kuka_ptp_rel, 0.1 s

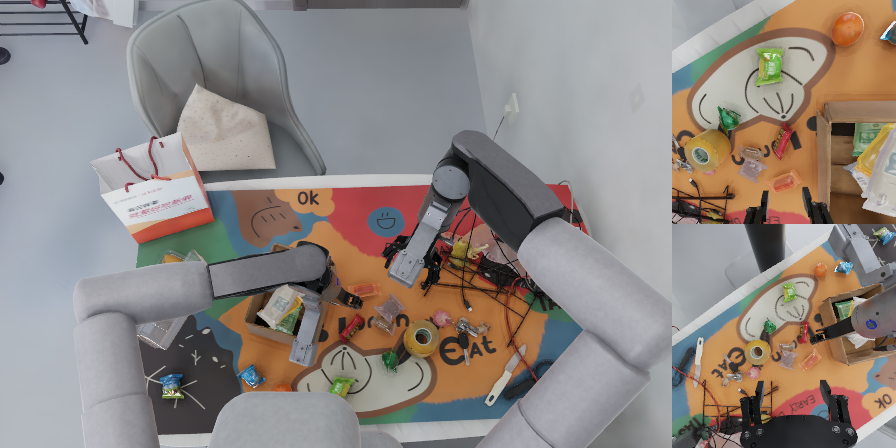R joints 136 33 -148 -87 55 -34 80, 372 -184 303, -28 20 -94, 56 83 0, 70. L joints -86 17 103 -91 23 -31 -55, 370 -71 122, 6 -26 -96, 36 90 -23, 43. Camera 47 -30 1237, 42 -2 -91, -4 -100 1

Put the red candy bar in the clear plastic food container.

R: GRIP(70.4)
L: PTP_REL {A1 -1.54, A2 -3.67, A3 3.90, A4 0.69, A5 2.24, A6 -0.54, A7 2.32}
L: GRIP(43.8)
